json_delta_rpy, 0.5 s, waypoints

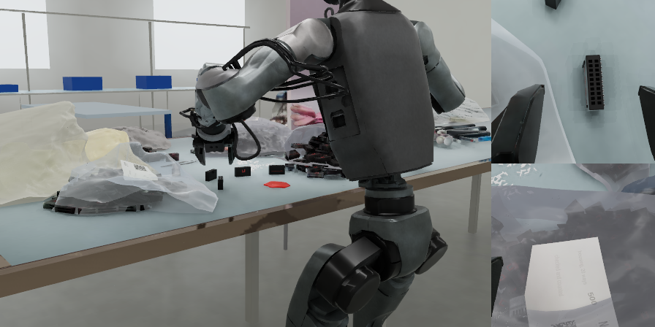R 243 -272 185, 73 33 -60, 40 -92 -2, 82. L 222 167 61, 50 -43 -76, -62 -79 4, 48. Camera -640 752 242, 78 -60 -18, -61 -79 0

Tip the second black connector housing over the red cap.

{"right": {"position": {"x": 0.0, "y": 0.0, "z": 0.1}}, "left": {"position": {"x": 5.3, "y": -13.5, "z": -13.8}, "rotation": {"roll": 5.3, "pitch": 4.0, "yaw": 3.7}}}
